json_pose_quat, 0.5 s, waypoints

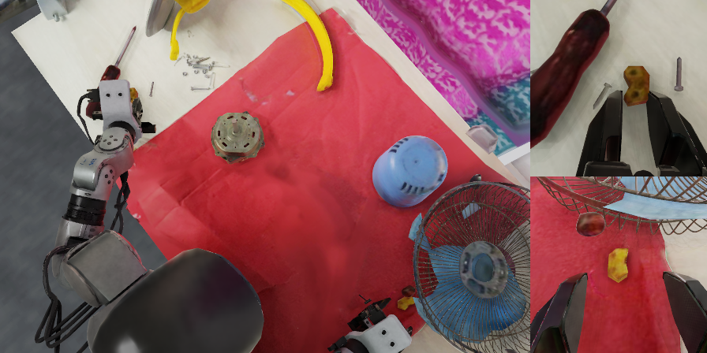R 262 -188 36, 85 -11 -51, -13 -99 0, 51. L 173 419 10, 50 60 -63, 77 -64 0, 17. Camera 123 -13 949, 15 16 -98, 74 -67 0
{"right": {"position": [0.262, -0.188, 0.036], "rotation": [0.032, 0.867, -0.059, 0.494], "gripper": 0.051}, "left": {"position": [0.173, 0.419, 0.010], "rotation": [0.182, -0.817, -0.382, -0.391], "gripper": 0.017}}

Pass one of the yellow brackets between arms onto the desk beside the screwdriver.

{"right": {"position": [0.258, -0.183, 0.034], "rotation": [0.026, 0.870, -0.054, 0.490], "gripper": 0.052}, "left": {"position": [0.177, 0.416, 0.011], "rotation": [0.178, -0.818, -0.375, -0.398], "gripper": 0.000}}
